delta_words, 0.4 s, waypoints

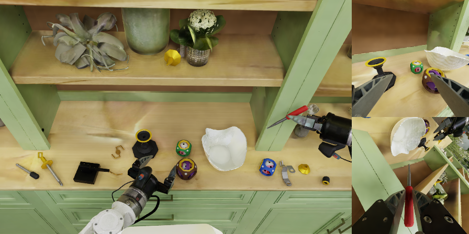R 372 620 541, -74 29 61, -65 -56 -52, 16. L -29 820 482, 44 25 87, 89 1 -45, 86. Camera 909, 2 76 65, 100 -2 0

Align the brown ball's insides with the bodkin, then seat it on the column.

R right 0 close 16 L right 27 down 19 near 24 tipnear 1 cw 17 tipleft 1 open 1
